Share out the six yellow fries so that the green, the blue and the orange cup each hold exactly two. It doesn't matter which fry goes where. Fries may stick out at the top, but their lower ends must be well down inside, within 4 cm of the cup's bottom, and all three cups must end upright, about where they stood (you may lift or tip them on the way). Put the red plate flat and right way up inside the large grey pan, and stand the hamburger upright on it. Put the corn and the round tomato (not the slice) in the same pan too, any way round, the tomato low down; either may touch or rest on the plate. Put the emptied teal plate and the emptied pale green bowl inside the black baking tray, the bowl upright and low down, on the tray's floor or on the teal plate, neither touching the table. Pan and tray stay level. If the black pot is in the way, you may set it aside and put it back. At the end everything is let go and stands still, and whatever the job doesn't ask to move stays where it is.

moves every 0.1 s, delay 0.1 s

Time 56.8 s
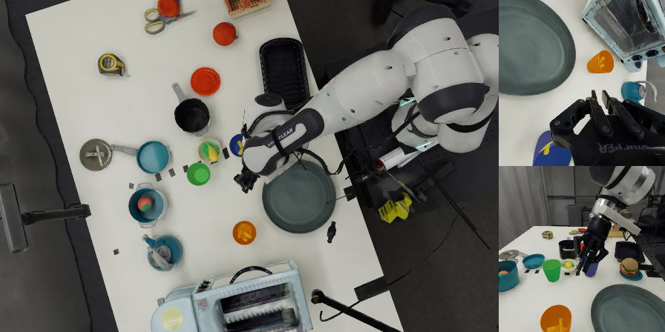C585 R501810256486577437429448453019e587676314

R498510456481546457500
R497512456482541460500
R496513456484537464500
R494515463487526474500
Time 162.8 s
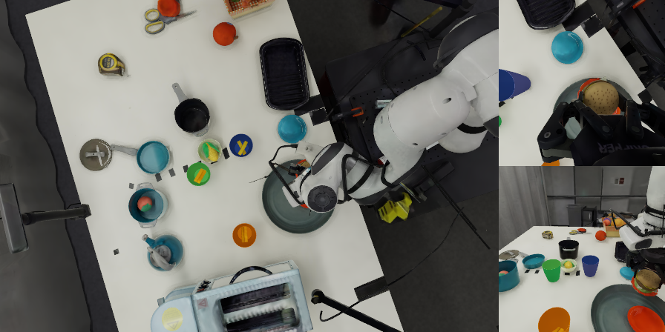C585 R552818270503596527598503478067e605666305

R512534448500494497490
R504539467500498496490e446529492
R499541482500500495490e448530494
R494535490499501496490
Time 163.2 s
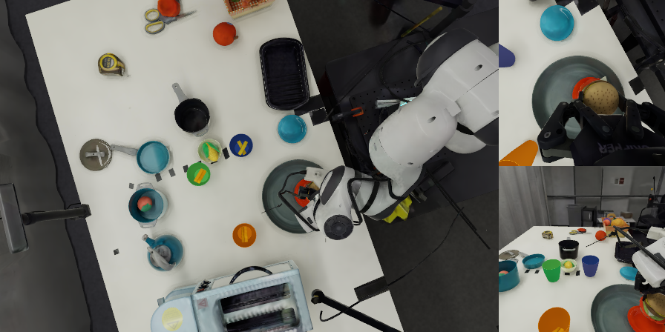C585 R557824259501596528599503484067e599670302

R493529493499501497490
R493520492
R494513491
R494508491
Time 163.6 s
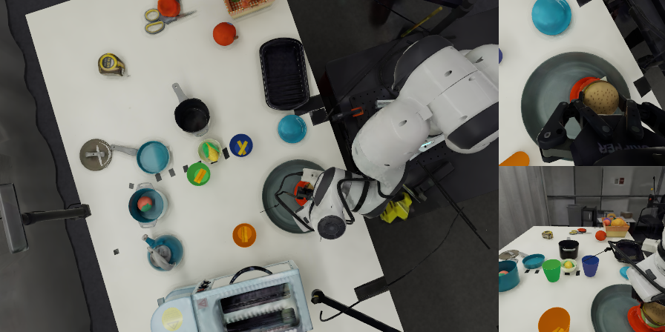C585 R557832260504596528599501484067e591674301

R494506491
R494506492
R495506494
R497505496
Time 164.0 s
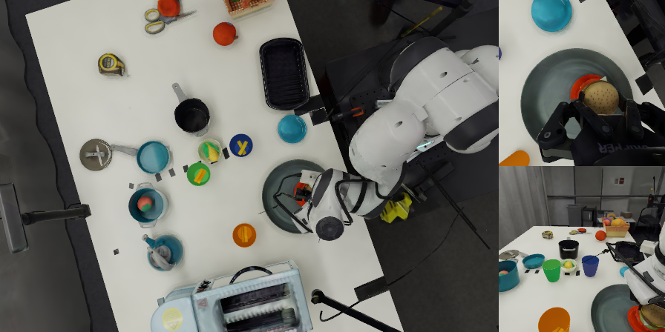C585 R556832258504596528599501484067e590675301

R499503498
hold
hold
hold
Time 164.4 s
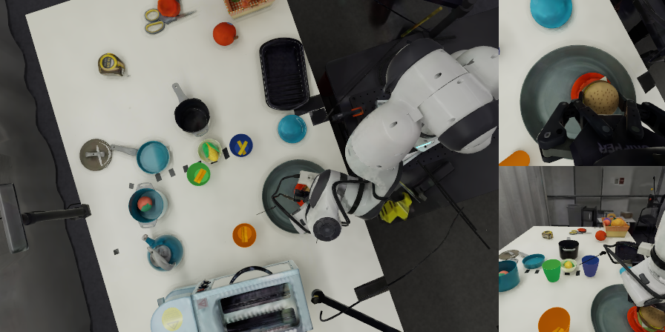C585 R556833257505596527599500483067e588676300

hold
R501500500500500500522
R501500500500500500522
R501500500500500500522
R500499500500500500516
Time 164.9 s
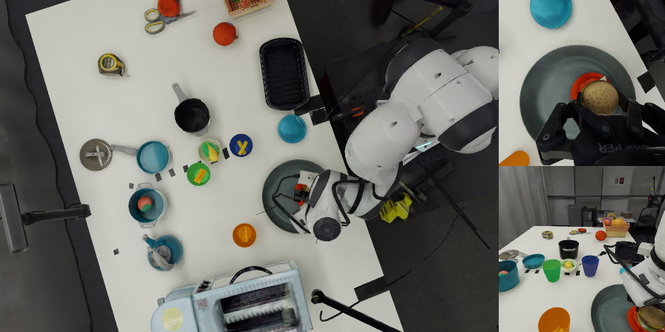C585 R556833257505596527599500483082e588676300

R500486498500500500507
R500473495
R497457500500502500500
R493444508500503500500
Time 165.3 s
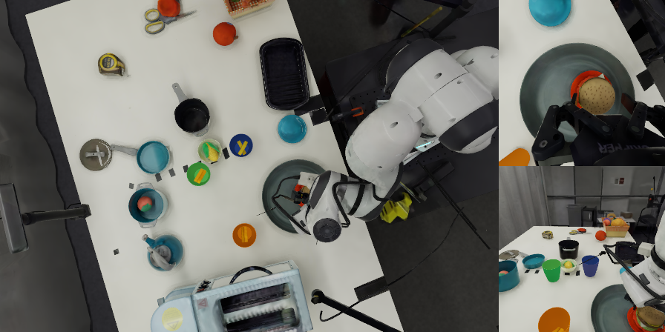C585 R556831254505597525598499482089e591675301

R481444535501506501500
R473451559501509501500
R468466579501512501500
R467478588501514500500
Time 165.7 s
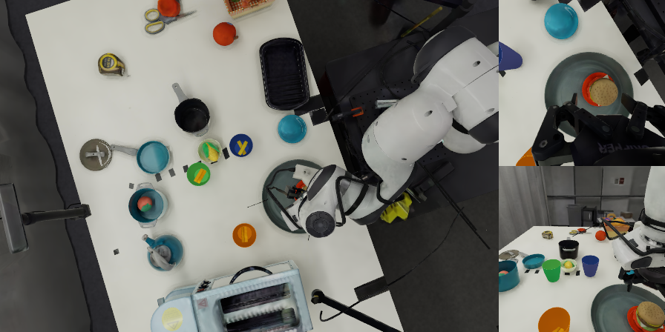C585 R546817264505597524596502473089e600669305

R467488589500516499500
R467494585499518499500
R465496581497519499500
R462497577497520499500
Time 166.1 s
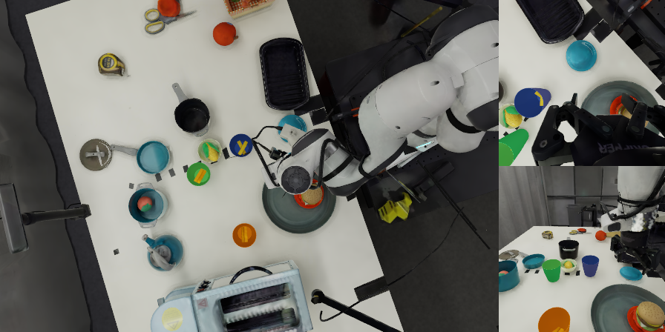C585 R534815291508597524590503456089e602667311

R459499574496521499500
R458501572496522498500
R458503572495522497500
R459504572496523496500
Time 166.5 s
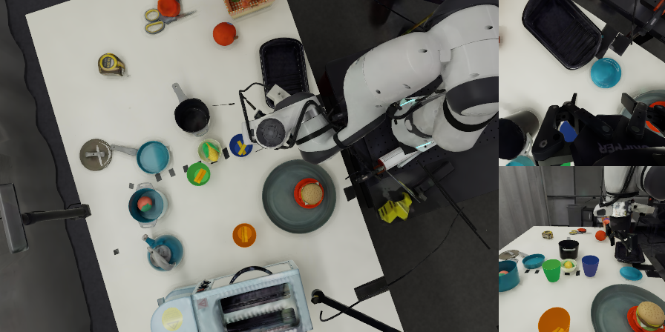C585 R520814315511597520577505436089e597670319

R458504572496523496500
R457504572496523495500
R456504571496523495500e464531528
R455504571496523495500e463535527
